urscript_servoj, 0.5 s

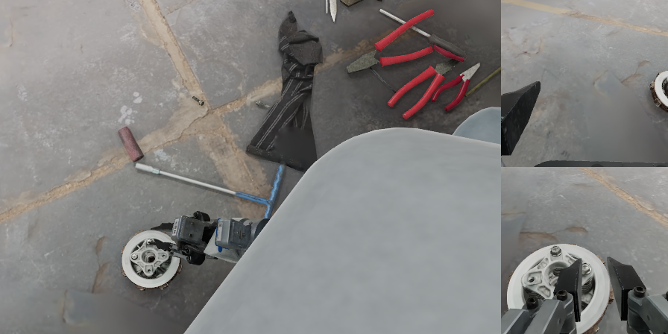R joints -79 69 -4 83 8 1 6, 373 -53 75, 75 38 -53, 49 -87 7, 24. L joints 115 -74 -29 -123 -10 14 -1, 295 202 237, 80 -14 -58, -16 -99 1, 101. Camera 88 28 1203, 19 -25 -95, -80 -61 0
servoj([-1.3770, 1.2034, -0.0738, 1.4468, 0.1340, 0.0180, 0.1005]) # right
rq_move(196) # right
servoj([2.0120, -1.2881, -0.5065, -2.1526, -0.1728, 0.2525, -0.0121]) # left
rq_move(0) # left

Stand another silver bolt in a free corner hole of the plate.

servoj([-1.3612, 1.0632, -0.1291, 1.6173, -0.0744, -0.2101, 0.1436]) # right
rq_move(194) # right
